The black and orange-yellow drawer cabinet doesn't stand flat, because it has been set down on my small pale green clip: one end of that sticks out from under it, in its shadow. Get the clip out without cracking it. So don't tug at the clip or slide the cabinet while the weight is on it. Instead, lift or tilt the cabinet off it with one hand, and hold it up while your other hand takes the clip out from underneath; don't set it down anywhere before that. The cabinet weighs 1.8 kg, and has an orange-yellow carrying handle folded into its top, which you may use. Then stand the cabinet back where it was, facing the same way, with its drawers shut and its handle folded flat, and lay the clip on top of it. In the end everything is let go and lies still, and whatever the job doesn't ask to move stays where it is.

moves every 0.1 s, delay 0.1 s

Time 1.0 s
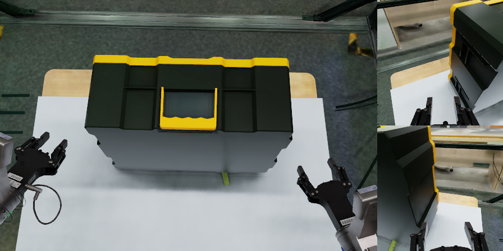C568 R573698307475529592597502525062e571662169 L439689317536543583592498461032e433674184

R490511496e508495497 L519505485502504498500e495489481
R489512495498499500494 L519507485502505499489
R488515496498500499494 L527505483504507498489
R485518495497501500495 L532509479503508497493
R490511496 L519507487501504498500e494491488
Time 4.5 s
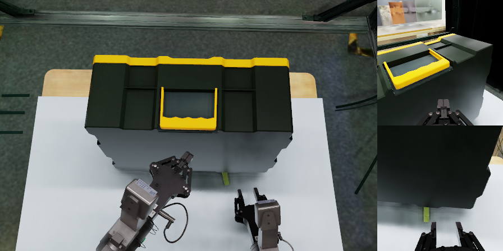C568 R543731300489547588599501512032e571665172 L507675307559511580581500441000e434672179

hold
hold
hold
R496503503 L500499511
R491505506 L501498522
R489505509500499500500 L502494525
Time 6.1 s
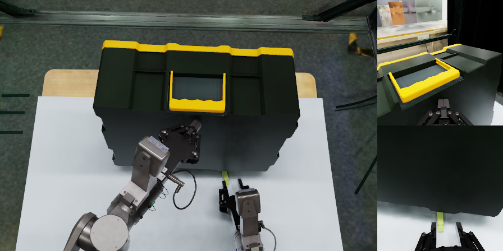C568 R534736306488547588599500514032e569671181 L511671322559511580581500441000e435679198

R495502503 L500497507
R496502503 L500496507
R496502503500499500500 L499496508e495501511
R496501503 L499497506e492501510
R497500501 L499498504
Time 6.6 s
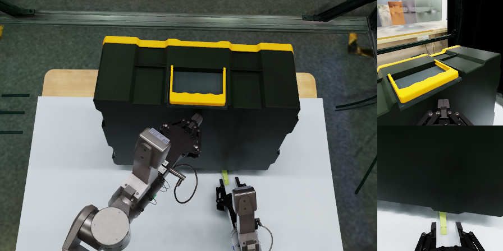C568 R532737308487547588599500514032e570672183 L512670325559511580580499441000e435680201

L499499502
hold
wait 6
R499504504
R499506506500499500500
R499506507
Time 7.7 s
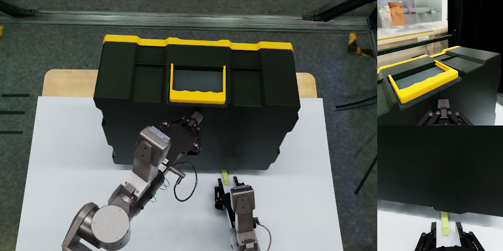C568 R531738309487547587599500515032e570673184 L512669325559511580581500441000e434680203

R500506506
R500506506500499500500
R500504504e506502508
R501503505e506502507
R501504505
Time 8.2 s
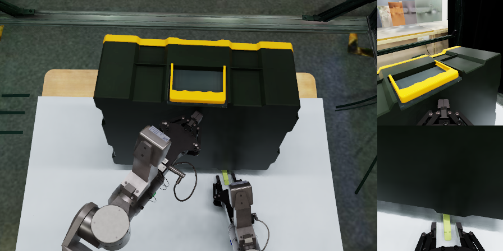C568 R530741311485547587599500516032e570674187 L512669325559511580581500441000e434680203

R501503503500500500494
R501501501500500500494
R501500501500500500488
R501500501500500500488
R501500501500500500488
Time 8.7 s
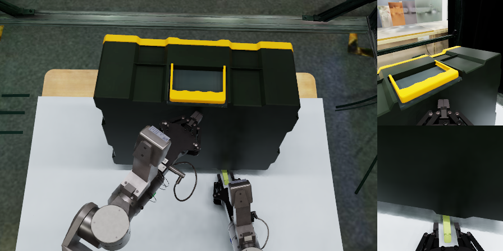C568 R530741312485547587599500517022e571675189 L511669325559511580581500441000e434680203

R501501500500500500489
R502501500500500500491
R502501500500500500493
R502500500500500499494
R502500500500500499495
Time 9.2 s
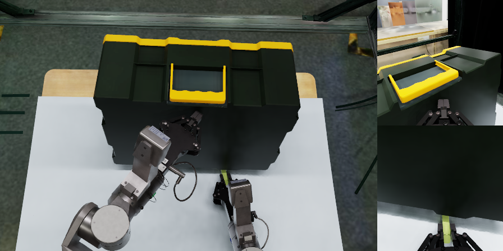C568 R530741312485547587599500517011e571675189 L511669325559511580581500441000e434680203

R502501500500500500495
R501501500500500500504
hold
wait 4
R501500493
R501499486
